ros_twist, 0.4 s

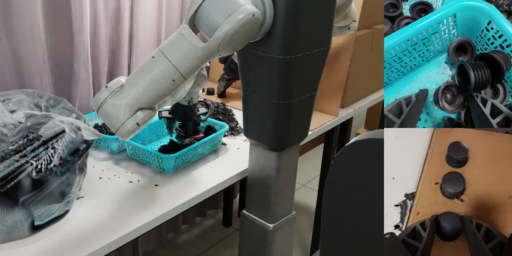R 484 -382 28, 50 9 -86, 17 -99 0, 30. L 301 32 35, 36 -22 -91, -51 -86 1, 47. Camera -642 973 626, 63 -67 -39, -72 -69 1

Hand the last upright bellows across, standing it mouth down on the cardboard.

right_twist: {linear: {x: 0.001, y: 0.000, z: -0.004}, angular: {x: 0.00, y: -0.01, z: 0.00}}
right_gripper: {position: 0.049}
left_twist: {linear: {x: 0.003, y: 0.000, z: -0.005}, angular: {x: 0.00, y: -0.02, z: 0.01}}
left_gripper: {position: 0.000}
